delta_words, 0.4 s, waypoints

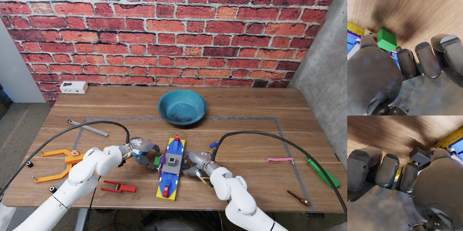R 53 857 449, -46 88 11, -18 2 -98, 31, tips -21 -135 248, -17 -175 248, -3 -137 150, 18 -140 143, 34 -151 127. L -87 842 472, 27 96 -7, 17 2 99, 47, tips -50 138 239, -49 193 239, -19 146 142, 0 150 131, 19 159 122. Camera 890, 0 75 66, 100 0 0

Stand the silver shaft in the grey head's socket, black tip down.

R open 2i500501500m500500500 L left 37 up 22 away 24 tipaway 2 cw 1 tipleft 6 close 11t503506499i502495499
